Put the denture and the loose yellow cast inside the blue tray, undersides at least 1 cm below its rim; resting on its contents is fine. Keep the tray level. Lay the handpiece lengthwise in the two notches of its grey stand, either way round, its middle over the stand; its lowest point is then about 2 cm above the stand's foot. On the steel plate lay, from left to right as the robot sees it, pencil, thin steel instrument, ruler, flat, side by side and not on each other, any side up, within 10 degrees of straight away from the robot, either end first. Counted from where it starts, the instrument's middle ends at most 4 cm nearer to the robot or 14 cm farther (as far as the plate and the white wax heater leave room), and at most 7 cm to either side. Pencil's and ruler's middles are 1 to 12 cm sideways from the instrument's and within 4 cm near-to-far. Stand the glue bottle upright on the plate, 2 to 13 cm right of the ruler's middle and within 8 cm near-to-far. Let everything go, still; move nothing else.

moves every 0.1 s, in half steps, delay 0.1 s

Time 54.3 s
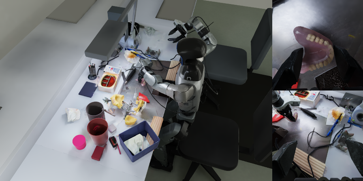C549 R559722561422559482479503598083e618711535 L513771510488598513579502561049e529723467

L501496503
L501498503
hold
hold
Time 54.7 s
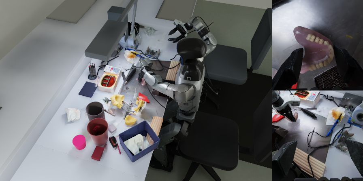C549 R559722561422559482479503598083e618711535 L514771511488598515579501561049e529723467

hold
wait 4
L502496492501512494490
L504492487503522486490
L505488476504534479490
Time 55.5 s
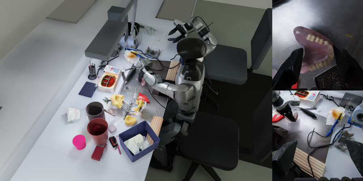C549 R559722561422559482479503598083e618711535 L514770511490598516581499558049e528722466

L507490468505538478490
L509488460505540478490
L513484460505542476490
L517476453505542476490
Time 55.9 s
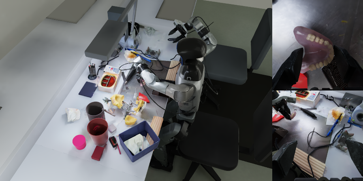C549 R559722561422559482479503598083e618711535 L515767506508597521591484539049e523716461

L516470445505542478490
L522454433507540477490
L527442424509542478490
L531428411512534481490e480438398
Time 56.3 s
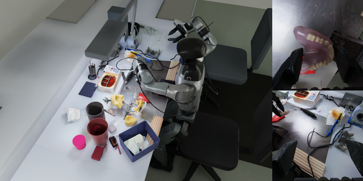C549 R559722561422559482479503598083e618711535 L517760496526594521594471516049e518709451

L533420407513530484490e492432391
L540422399512522486490
L535430395510520489490
L522448403507510495490
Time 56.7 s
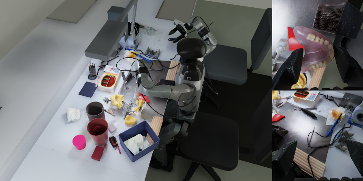C549 R559722561422559482479503598083e618711535 L521747478536591522593463499049e516698432

L508464417504504502490
L500476424
L495484448502498505490
L488494447498494508490
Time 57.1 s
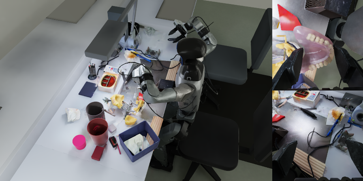C549 R559722561422559482479503598083e618711535 L523740462537590522593463496049e522693416

L483500440497490510490e535492448
L476502423497484514490
L483506445497490510490
L481514444495488511490
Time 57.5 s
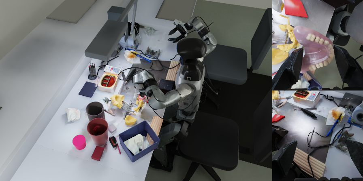C549 R559722561422559482479503598083e618711535 L521740451530593523595469502049e528692407

L474516440494484513490
L466520425494478517490
L473516446493486514490
L472516444493486514490
